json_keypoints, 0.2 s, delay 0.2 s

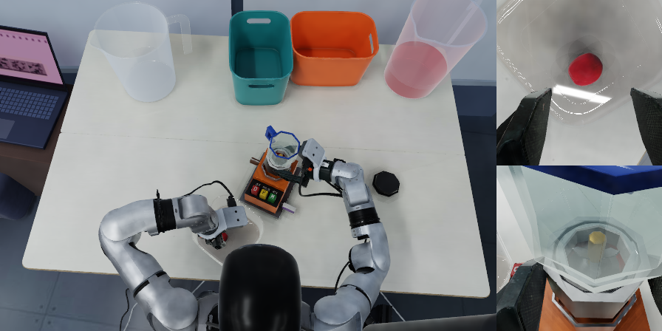R 385 -59 134, 34 88 -33, 93 -37 -3, 64. L 210 92 62, 4 -17 -99, -95 -30 1, 54. Camera -16 21 990, 41 1 -91, 5 -100 1
{"right": {"points": [344.6, -164.2, 174.5, 346.1, -43.0, 135.8, 424.5, -74.3, 133.1]}, "left": {"points": [204.6, 111.8, 180.5, 174.6, 80.7, 62.6, 244.8, 103.2, 61.9]}}

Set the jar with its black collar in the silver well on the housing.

{"right": {"points": [345.7, -161.3, 175.4, 353.8, -44.0, 133.7, 417.7, -68.4, 133.5]}, "left": {"points": [205.3, 111.6, 181.2, 175.8, 80.6, 63.2, 245.9, 102.9, 62.7]}}
